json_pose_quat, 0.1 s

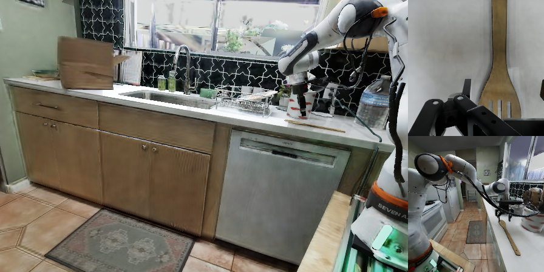R 483 395 61, 13 -33 -94, -94 -35 -1, 79. Camera -698 110 266, 73 59 -33, 65 -75 10
{"arm": {"position": [0.483, 0.395, 0.061], "rotation": [0.101, 0.808, -0.561, 0.149], "gripper": 0.079}}

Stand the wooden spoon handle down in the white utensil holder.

{"arm": {"position": [0.481, 0.405, 0.025], "rotation": [0.103, 0.809, -0.561, 0.143]}}
